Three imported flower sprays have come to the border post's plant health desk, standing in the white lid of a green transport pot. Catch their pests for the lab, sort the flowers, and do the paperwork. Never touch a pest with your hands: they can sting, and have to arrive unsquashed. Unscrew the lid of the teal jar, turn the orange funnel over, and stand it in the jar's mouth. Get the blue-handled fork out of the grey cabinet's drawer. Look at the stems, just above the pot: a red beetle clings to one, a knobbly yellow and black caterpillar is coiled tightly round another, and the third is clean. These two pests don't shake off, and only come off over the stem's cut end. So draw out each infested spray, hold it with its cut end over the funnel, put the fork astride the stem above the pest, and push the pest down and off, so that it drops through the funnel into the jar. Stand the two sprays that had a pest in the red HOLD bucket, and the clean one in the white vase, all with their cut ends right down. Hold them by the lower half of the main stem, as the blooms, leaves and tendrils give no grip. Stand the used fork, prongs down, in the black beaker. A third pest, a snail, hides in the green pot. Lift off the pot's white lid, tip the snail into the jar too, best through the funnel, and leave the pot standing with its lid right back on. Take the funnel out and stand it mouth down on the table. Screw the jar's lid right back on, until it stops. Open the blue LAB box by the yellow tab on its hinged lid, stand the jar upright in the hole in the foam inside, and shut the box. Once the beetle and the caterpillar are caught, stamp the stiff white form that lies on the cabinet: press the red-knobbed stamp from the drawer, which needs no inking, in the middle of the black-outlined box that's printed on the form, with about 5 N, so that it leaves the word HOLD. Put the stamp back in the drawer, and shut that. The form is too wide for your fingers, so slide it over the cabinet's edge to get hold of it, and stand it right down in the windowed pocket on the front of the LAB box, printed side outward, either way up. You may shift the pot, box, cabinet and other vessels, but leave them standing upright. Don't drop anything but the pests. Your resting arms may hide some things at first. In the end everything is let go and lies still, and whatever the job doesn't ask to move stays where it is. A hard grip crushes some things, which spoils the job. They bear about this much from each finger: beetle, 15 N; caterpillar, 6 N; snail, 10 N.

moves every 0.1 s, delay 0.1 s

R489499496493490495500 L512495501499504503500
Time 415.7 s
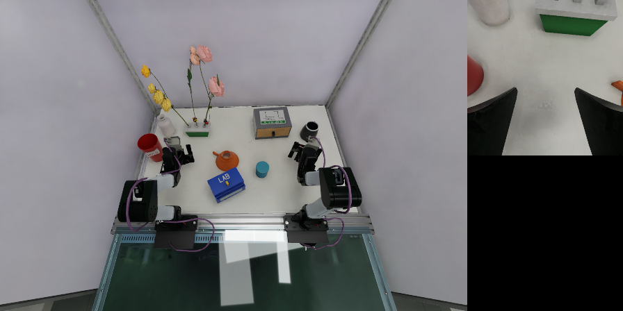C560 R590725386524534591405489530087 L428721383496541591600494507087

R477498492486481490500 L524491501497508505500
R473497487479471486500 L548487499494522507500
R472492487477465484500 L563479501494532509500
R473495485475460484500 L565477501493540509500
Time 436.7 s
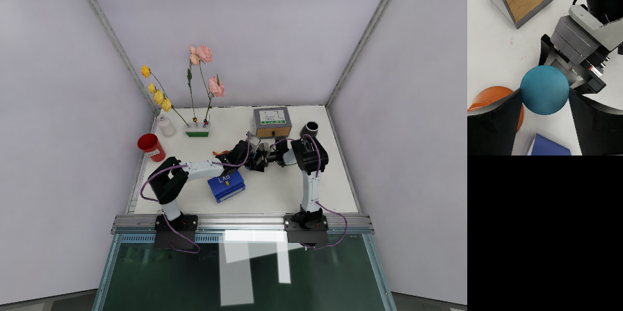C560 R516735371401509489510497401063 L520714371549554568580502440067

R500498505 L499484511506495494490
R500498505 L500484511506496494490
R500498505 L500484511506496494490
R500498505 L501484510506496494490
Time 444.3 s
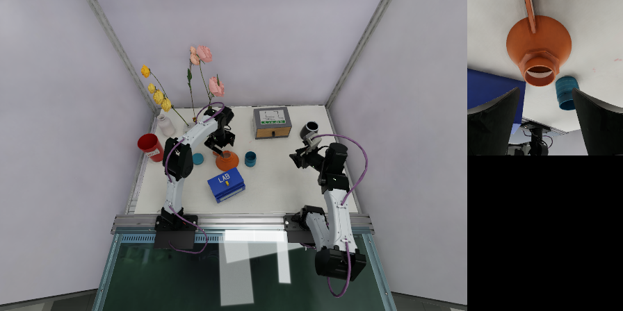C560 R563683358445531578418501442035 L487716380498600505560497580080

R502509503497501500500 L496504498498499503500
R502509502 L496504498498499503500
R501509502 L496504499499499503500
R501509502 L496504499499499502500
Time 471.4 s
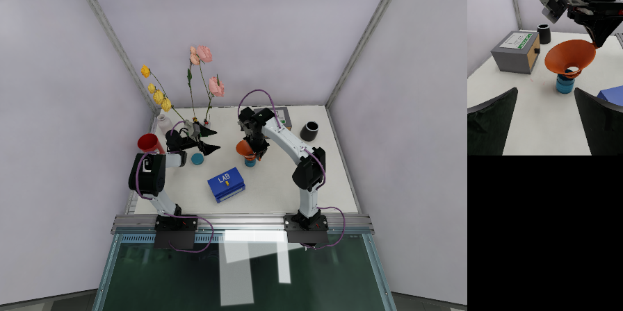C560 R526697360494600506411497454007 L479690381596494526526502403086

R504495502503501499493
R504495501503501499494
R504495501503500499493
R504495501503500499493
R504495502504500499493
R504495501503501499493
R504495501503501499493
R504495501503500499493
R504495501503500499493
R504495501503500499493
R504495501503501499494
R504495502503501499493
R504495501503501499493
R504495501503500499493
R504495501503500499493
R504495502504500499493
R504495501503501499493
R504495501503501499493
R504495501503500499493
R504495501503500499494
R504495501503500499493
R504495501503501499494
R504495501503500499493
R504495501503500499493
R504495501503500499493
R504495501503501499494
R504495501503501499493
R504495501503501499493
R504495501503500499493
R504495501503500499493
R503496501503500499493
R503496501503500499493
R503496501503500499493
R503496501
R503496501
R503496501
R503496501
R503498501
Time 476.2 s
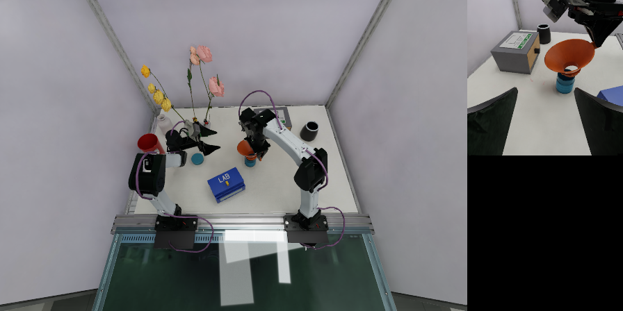C560 R527699360496600508411500454007 L479690381596494526526501403086

R500513508502504501493
R499510510503503502493
R498511511503503502494
R498512511504503502494
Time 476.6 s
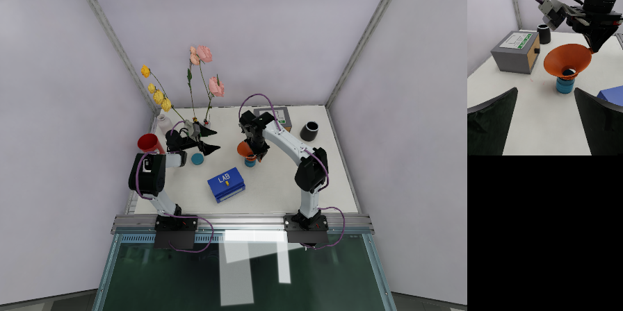C560 R526702361495599509411500455007 L479690381596494526526501403086

R498513507506502503493
R498512503508501505493
R499511500509501505494
R500512501510502505494
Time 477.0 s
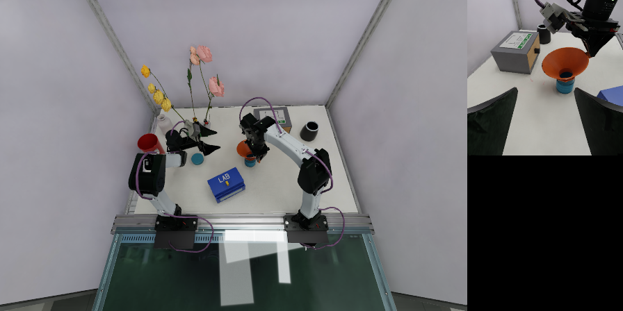C560 R526706361492599514411499455007 L479690381596494526526501403086

R499513502510502505494
R499513501510502505494
R499513500509502505493
R500513500508502505493
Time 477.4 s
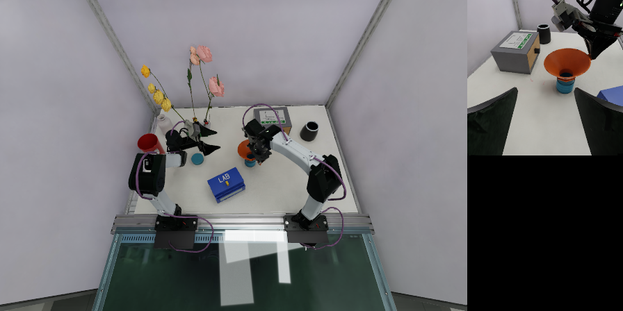C560 R527708360487596524411499455007 L479690381596494526526501403086

R500513499508502504494
R500514498508502504494
R500511500505502502494
R499508501502502501493
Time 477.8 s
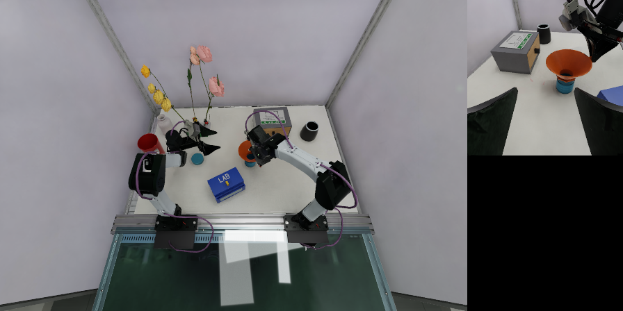C560 R528711358482593533411499454007 L479690381596494526526501403086

R498506503
R498506503
R497504504500502501493
R497502504500501502494
R497502504
R497502504
R497502504
R497502504
R496502503
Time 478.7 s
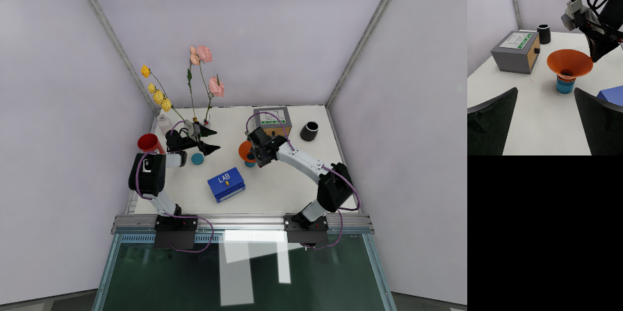C560 R528711358481592534411499454007 L479690381596494526526501403086

R496502502
R497502501
R498502502
R498502502
R498502502
R498502501
R498502501
R498502501
R498502501
R498502501
R498502501
R499502501500500500524 L497488505499499502500
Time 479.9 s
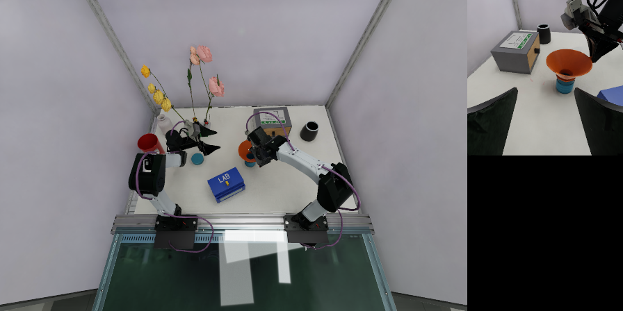C560 R528711358481592535411498455007 L479690381596494526526501403086

R499502501500500500524 L494476510498499504500
R499502501499500500521 L493469513499500505500
R501503499 L493459513503500505500
R502503498 L494469508503500504500
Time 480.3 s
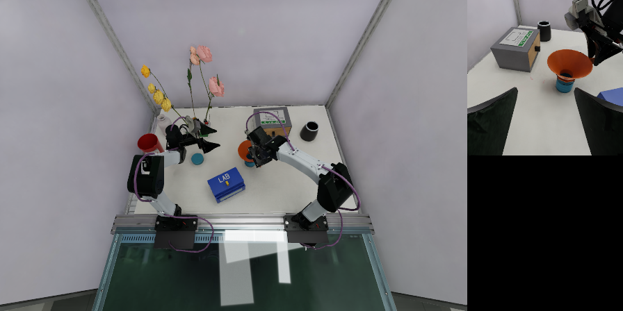C560 R527711359480591536411498455030 L478686384596498527527498404086

R502504498 L496484502
R502504498 L497491500
R502504498 L497490500
R502493494497500498500 L497486500504500500500
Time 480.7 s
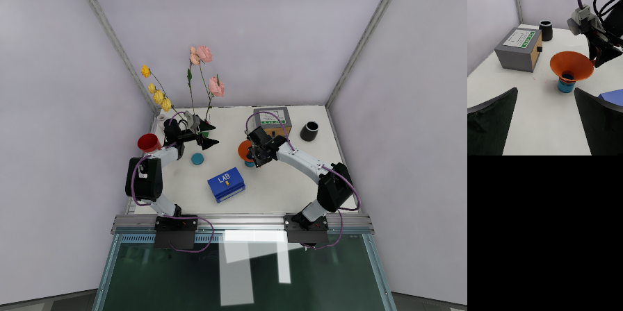C560 R527711359479591536411498455030 L478684385596501527527497404086

R503482490496501497500 L497484501505500500500
R503471483497501497500 L499487500505500500500
R503462478498502497500 L501491499505500499500
R508468491499502501500 L501490499505500499500
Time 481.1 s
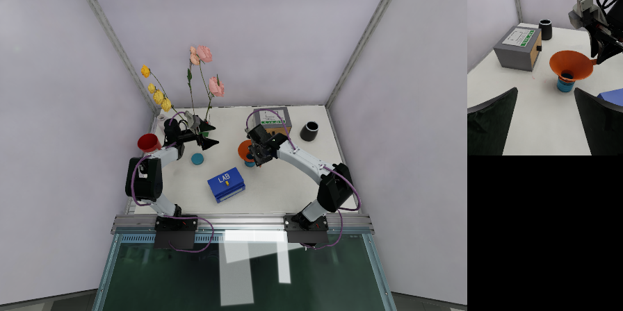C560 R527707359480591535410497456030 L478685385596502527527497404086

R514471508501503506500 L501490499505500499500
R525482533504508507500 L500492499504500500500
R531491549505512507500 L500493499
R537498562513515501507 L500494499
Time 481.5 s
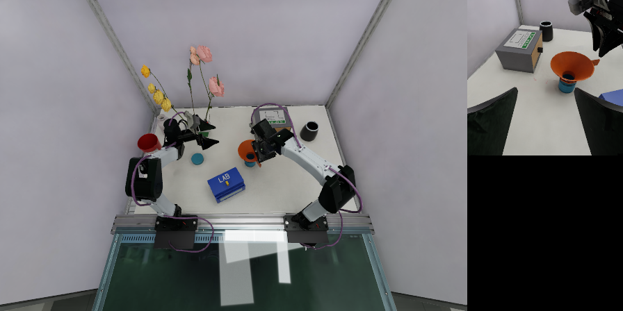C560 R531701362479591537407493463030 L478684385596501527527499404086

R540504569519516496507 L500494499
R542510573527516494508 L500494499
R547515574533515493500 L500494499
R542533567531512497500 L500494499
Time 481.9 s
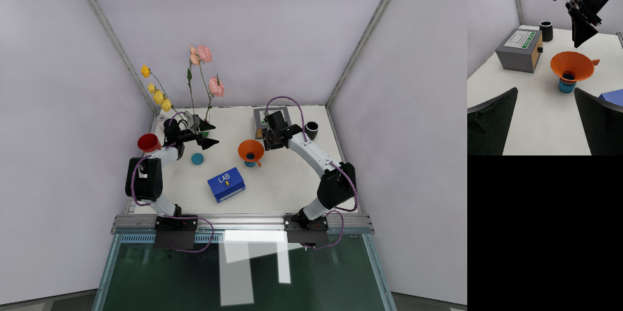C560 R543704380486583553402496480038 L478684385596501527527499404086

R533540565531509501500 L499494499
R517534563527506505500 L499494499
R506528561523506505500 L500494499
R496507559520503505500 L500494499
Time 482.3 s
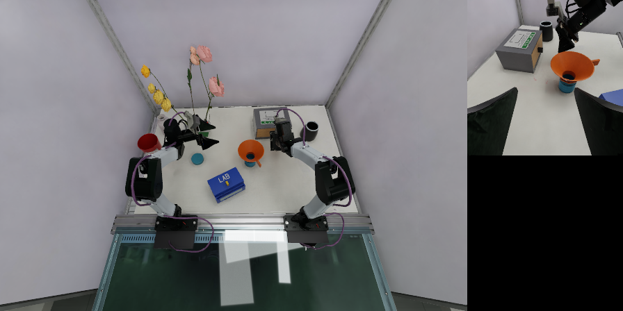C560 R554721394493571570400498491039 L478684385596501527527499404086

R491492555519502504500 L500494499
R494485540514501503500 L500494499
R496480530511501502500 L500494499
R499481520509501501500 L500494499
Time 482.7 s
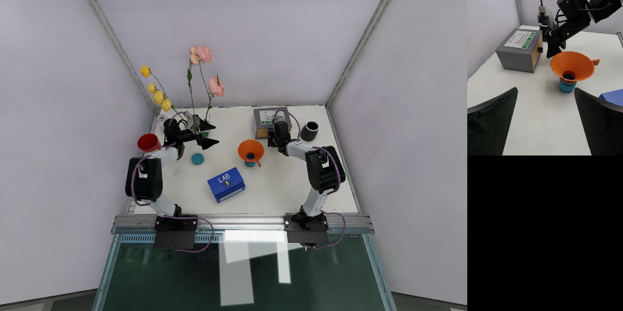C560 R552726406491563577400496492039 L478684385596501527527499404086

R501485514506501500500 L499494500
R503485508505501498500 L499496500
R505485503505502496500
R506485503505502497500
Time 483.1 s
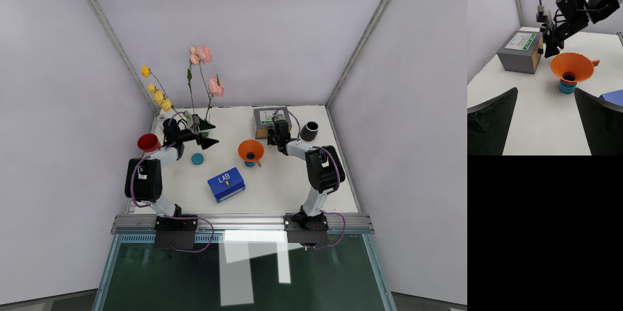C560 R551724407491561579400495492039 L478682385596500527527501404086

R505485503505502497500
R506485503504501497500
R505485502504501497500
R505486503504501497500
R504486502504501497500
R504485502504501498500
R504485502504501498500
R505486502504501498500
R504486502504501498500
R504486502504501498500
R503485502504501498500
R504485502504501498500
R504486502504501498500
R504486502504501498500
R504485502504501498500
R504486502504501498500
R504485502504501498500
R504486502504501498500
R504486502504501498500
R504486502504501498500
R504485502504501498500
R504486502504501498500
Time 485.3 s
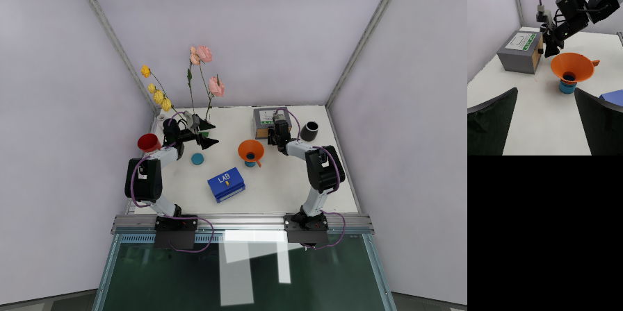C560 R552724408492560579400496493039 L478682385596500527527501404086

R503487502504501498500
R503490502503500497500
R503491502503500497500
R504491502503500498500
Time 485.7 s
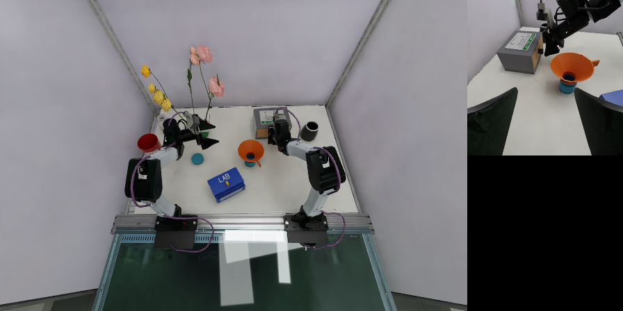C560 R552722408493559580400496493039 L478682385596500527527501404086

R504491502503500498500
R503491502503500498500
R502491501503500498500
R502491501503500498500
R503491501503500498500
R503491502503500498500
R503491502503500498500
R502491501503500498500
R502491501503500498500
R502491501503500498500
R503491502503500498500
R504491502503500498500
R503492501502500498500
R502494501
R502495501
R502495501
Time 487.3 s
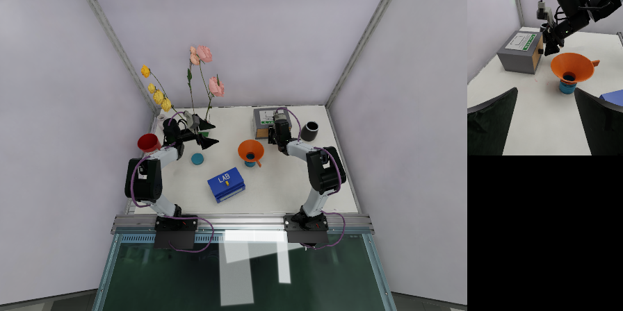C560 R552722408493559581400497493039 L478682385596500527527501404086

R503495501
R502495501
R502495501
R502495501
R502495501
R502495501
R502495501
R501496501
R501497500
hold
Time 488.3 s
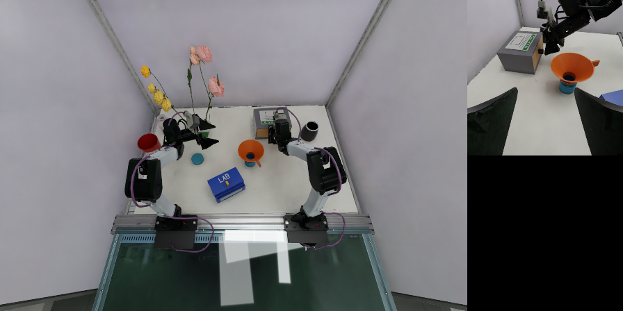C560 R553721408493558581400498493039 L478682385596500527527501404086

hold
R500500509501501500500
R500502518502501501500
R497505521502499502500
R493509524502497503500
R493515522500497502500
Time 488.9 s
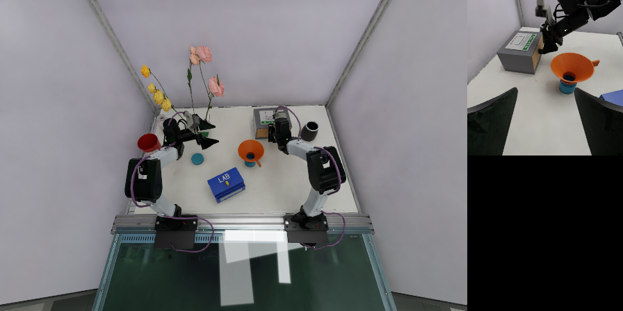C560 R553720411494556583400498493039 L478682385596500527527501404086

R493517521499497502500
R494512517500497502500
R495508513500498502500
R496506509
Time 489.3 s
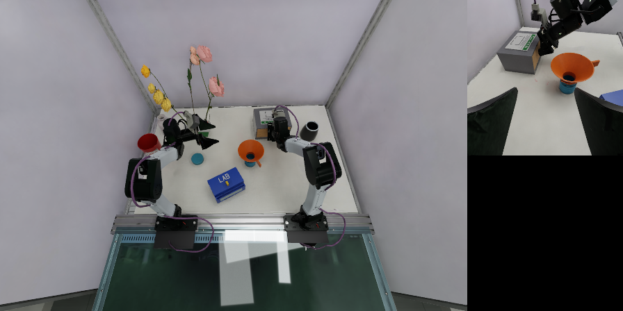C560 R552723414493556582400498493039 L478682385596500527527501404086

R495505508
R495506508500498502461
R495506508500498502461
R495506508500498502474
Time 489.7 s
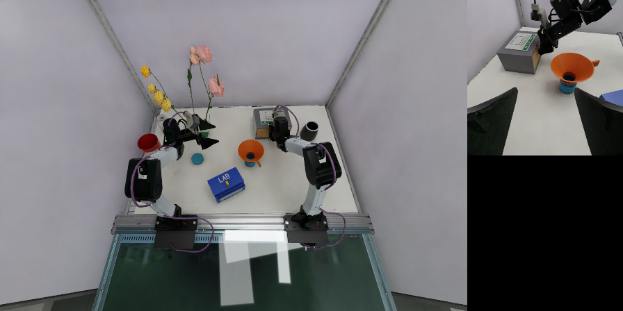C560 R553723415494556582400499494020 L478682385596500527527501404086

R493506508500497503486
R492506507500497503486
R492505507500497503486
R494507504499498501490
R497508500499500500490
R496508488499500501490
R496508477499501502490
R497509465499501503490
R498509456497500502490
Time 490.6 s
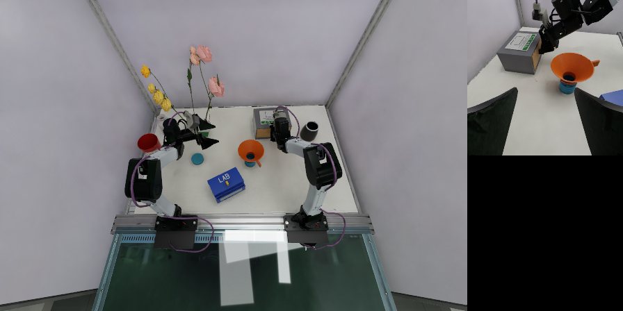C560 R553723413495555583400498495014 L478682385596500527527501404086

R499509454497500502490
R499510455496500502490
R499510455496500502490
R500510455496500502490
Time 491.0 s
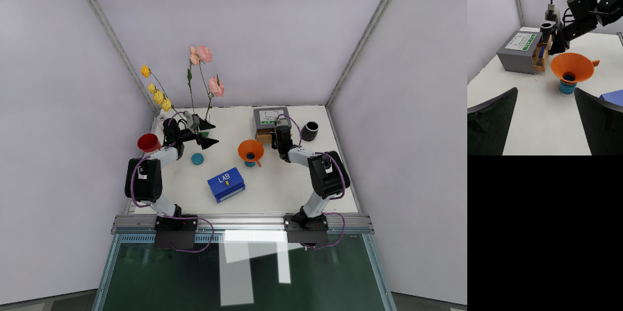C560 R554723401495555584400498495014 L478682385596500527527501404086

R501513453494500501490
R502517452492500500490
R502516465493500500490
R501516475493500500490
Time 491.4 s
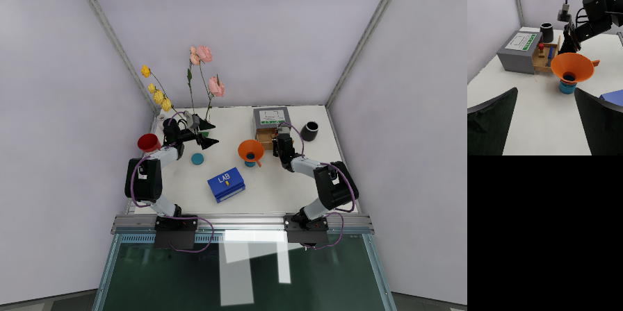C560 R555723390495555584400498495014 L478682385596500527527501404086

R500516484493500500521
R500516485493500500521
R500516485493500500520
R499514487494500500500
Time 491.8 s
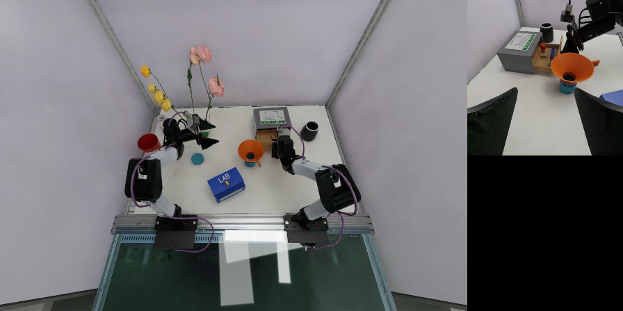C560 R555723388495555583400499494033 L478682385596500527527501404086

R499513488494500501500
R499512489495500501500
R499512489495500501500
R497496488497500502500
R496480487498500502500
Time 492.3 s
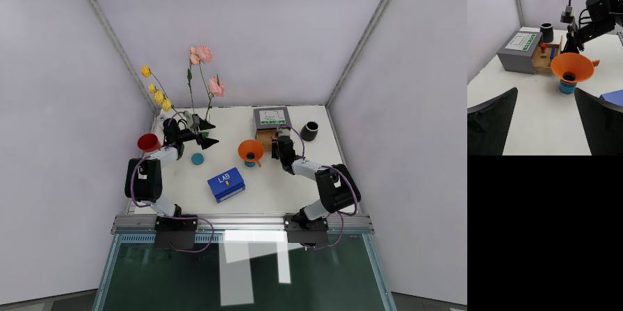C560 R555724388495556582400499494034 L478682385596500527527501404086

R496475482496503505500
R497475480494507508500
R501483489487517513500
R506493495480526518500
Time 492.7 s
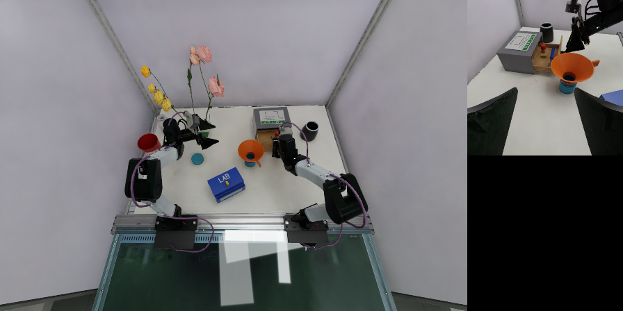C560 R554715384494555583400494496034 L478682385596500527527501404086

R507497500477534522500
R507501500475538524500
R506507498472540526495
R502508497472539528495
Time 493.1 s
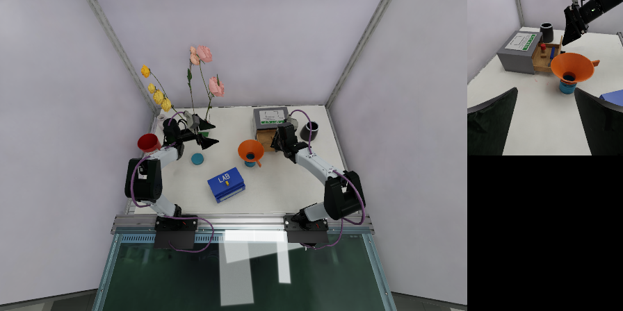C560 R553707389500565576406474523034 L478682385596500527527501404086

R502508500473541528493
R502508501474541528500
R501509503473541528495
R501509503473541528500
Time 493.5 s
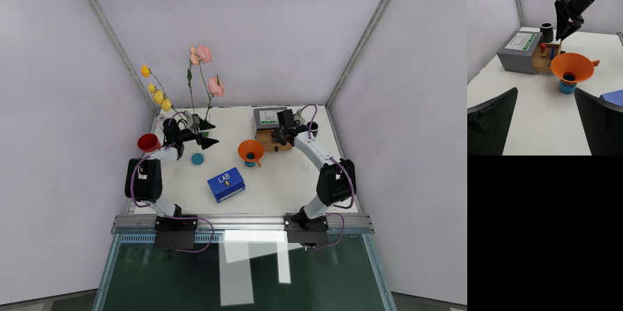C560 R553704394505579562430459559027 L478682385596500527527501404086

R501511501471540528500
R500511497470539528500
R499515494471535525500
R498517492472531522500
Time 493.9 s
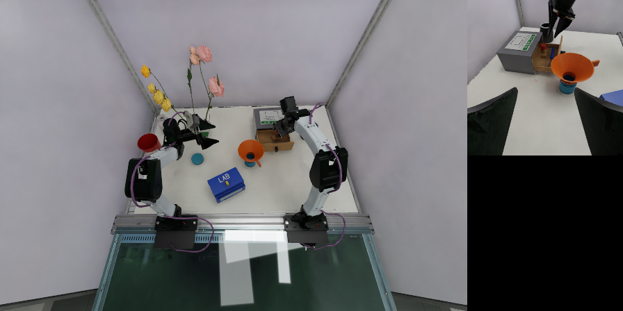C560 R554702401502589545468458585025 L478682385596500527527501404086

R498523485478523516500
R498526482484516511500
R499523480488511507500
R499519482490507504500
